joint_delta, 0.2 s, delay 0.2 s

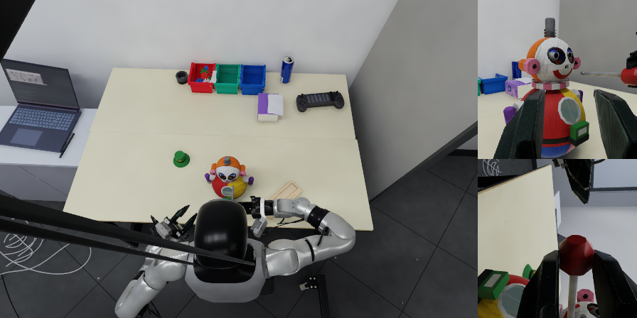R joints -40 -77 53 -28 -28 -37 -8, 173 -7 173, 3 98 -18, 6 17 98, 21. L joints 37 45 -11 -22 -45 -48 -37, 161 133 171, 68 -66 32, -69 -72 0, 34. Camera -110 -47 1058, 47 3 -88, 2 -100 -2

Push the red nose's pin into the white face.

R536565501489427556449479 L500500500499500500500499
